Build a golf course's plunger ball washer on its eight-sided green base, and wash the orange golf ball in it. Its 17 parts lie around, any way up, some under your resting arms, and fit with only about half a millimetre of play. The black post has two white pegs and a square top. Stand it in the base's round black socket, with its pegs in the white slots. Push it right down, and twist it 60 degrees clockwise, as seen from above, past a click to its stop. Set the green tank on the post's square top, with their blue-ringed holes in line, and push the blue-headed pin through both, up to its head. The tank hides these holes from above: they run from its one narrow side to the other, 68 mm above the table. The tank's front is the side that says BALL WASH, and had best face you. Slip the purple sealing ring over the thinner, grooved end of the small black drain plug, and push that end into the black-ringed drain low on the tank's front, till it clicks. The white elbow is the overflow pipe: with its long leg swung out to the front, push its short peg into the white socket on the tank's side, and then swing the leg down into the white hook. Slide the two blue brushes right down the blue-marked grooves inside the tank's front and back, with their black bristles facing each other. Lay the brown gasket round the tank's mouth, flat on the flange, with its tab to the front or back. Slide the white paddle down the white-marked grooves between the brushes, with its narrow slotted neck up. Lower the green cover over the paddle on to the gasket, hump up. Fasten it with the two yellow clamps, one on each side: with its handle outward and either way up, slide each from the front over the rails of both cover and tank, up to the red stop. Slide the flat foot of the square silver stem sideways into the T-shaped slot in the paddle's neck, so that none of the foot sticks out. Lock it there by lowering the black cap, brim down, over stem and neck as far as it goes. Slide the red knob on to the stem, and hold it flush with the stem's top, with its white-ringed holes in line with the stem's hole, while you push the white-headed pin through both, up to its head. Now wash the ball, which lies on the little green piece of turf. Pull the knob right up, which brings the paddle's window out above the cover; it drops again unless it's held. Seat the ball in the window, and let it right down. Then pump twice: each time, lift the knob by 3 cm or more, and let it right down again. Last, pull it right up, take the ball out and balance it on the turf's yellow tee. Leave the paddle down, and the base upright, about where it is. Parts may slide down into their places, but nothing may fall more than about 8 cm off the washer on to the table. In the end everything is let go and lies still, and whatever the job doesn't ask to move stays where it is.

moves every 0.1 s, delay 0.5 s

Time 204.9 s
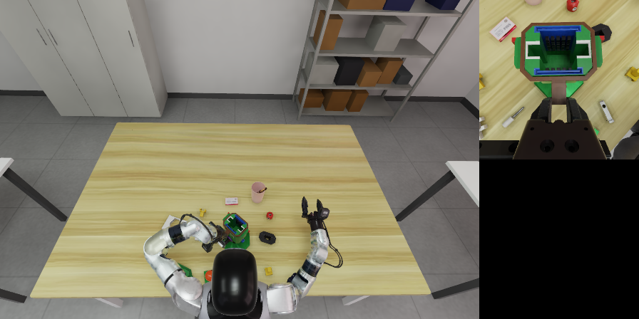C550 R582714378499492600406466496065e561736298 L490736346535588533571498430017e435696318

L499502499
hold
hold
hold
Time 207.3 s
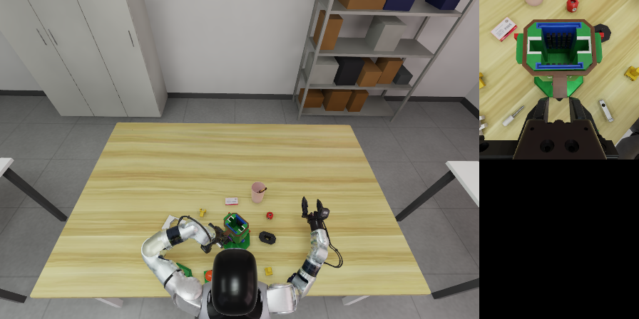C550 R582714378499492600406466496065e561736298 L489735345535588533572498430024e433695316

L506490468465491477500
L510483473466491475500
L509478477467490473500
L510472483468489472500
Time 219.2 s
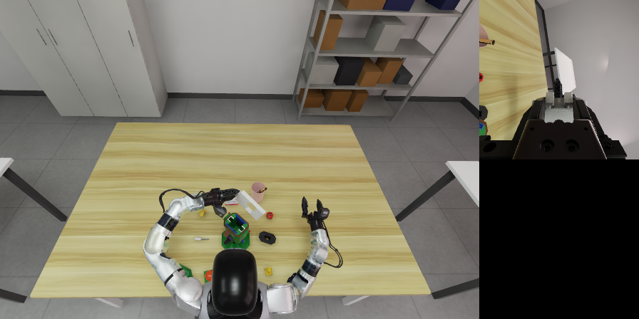C550 R582714378499492600406466496066e561736298 L503692369591523535531407482032e436692318

L495506495532504528490
L498502497530504523490e500500500
L499499498527503518490e500503501
L501495499522503512490
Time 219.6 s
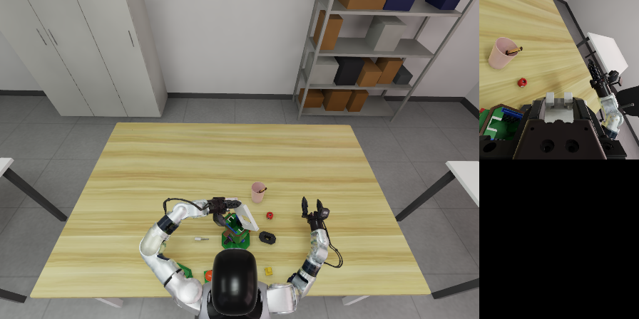C550 R582714378499492600406466496066e561736298 L503699362579548539562436454032e435687316

L501493500518502508490
L500493502510501504490
L499493504506499501490
L499494503
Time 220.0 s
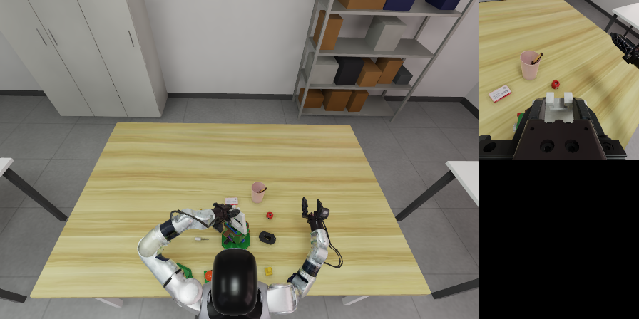C550 R582714378499492600406466496066e561736298 L502704359564556553573479434032e434686315

L500493503502499498490
L500493503501499497490
L500492503501499497490
L500493503
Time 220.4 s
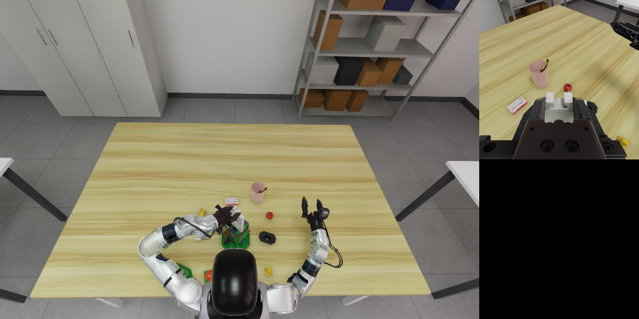C550 R582714378499492600406466496066e561736298 L502704358560554559571499429032e434686316

L500496502
L500498501
hold
hold
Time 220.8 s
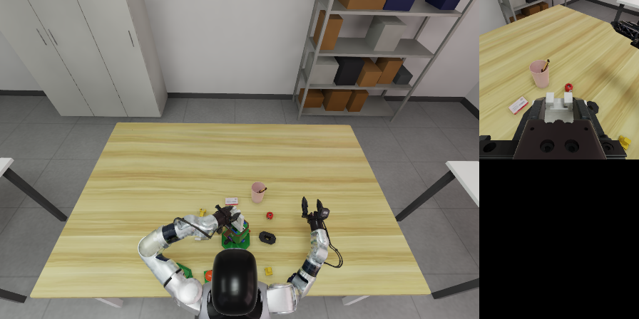C550 R582714378499492600406466496066e561736298 L502704358560553560571500430032e434686316

hold
hold
hold
hold
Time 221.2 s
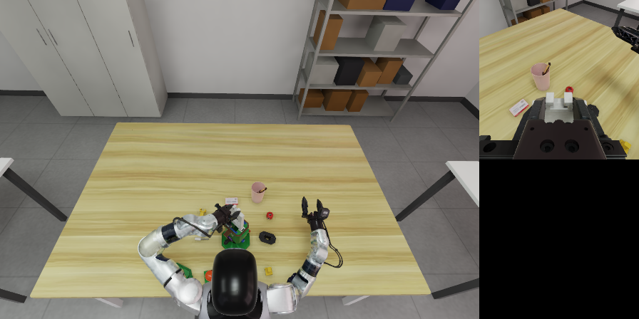C550 R582714378499492600406466496066e561736298 L502702359560552561572499430032e434686316

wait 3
L500502500501499500490
L500504500
L500504499
hold
L500503500
L500504500
L500506500
L500507500
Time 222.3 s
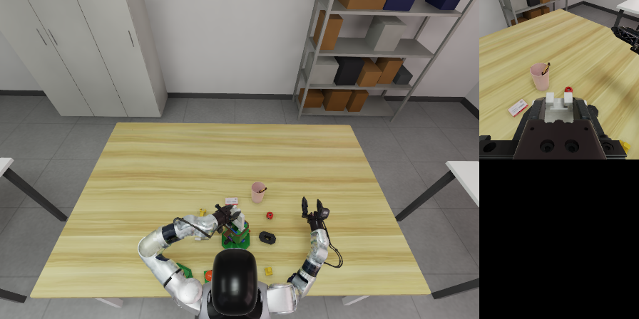C550 R582714378499492600406466496066e561736298 L502703358560551561572499430032e434687316

L500508500
L501509500
L501507500
L501507500
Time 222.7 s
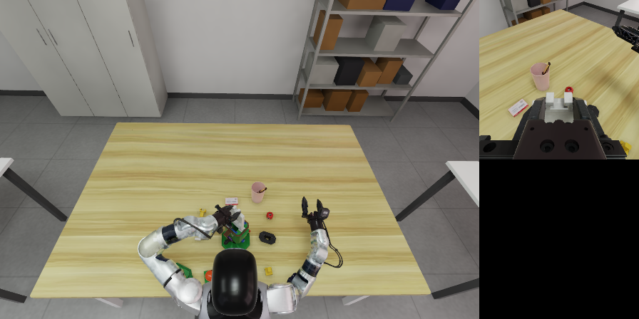C550 R582714378499492600406466497066e561736298 L502704358560551561572499430032e434688315

L501508500
L501507499
L501507499
L501508499
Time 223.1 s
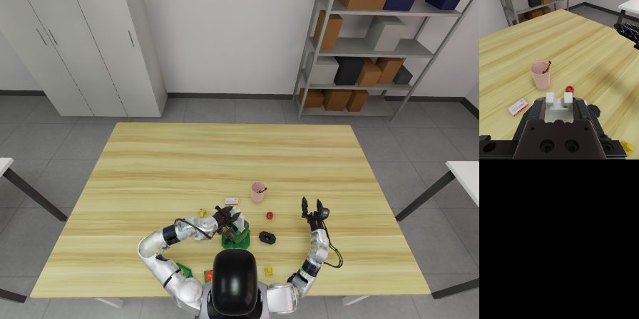C550 R582714378499492600406466497066e561736298 L502706359560551562572499431032e434689316

L501509499
L502509499
L502509499
L501508499
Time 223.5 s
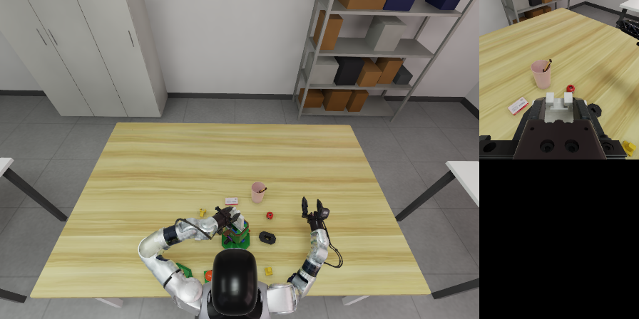C550 R582714378499492600406466497066e561736298 L502708359560551562572499431032e433690316

L501508498
L501509498
L501508499
L501508499
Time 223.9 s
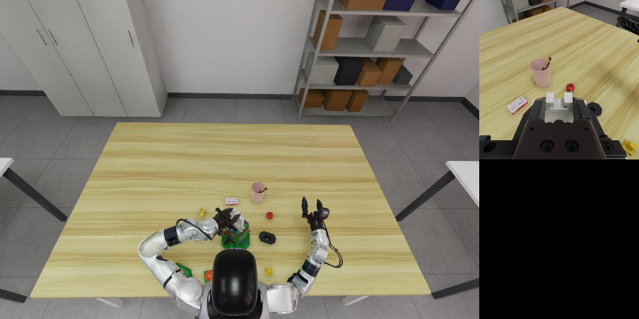C550 R582714378499492600406466497066e561736298 L502710359560551562572499431032e433691316

L501509499
L501508498
L502508498
L502508498
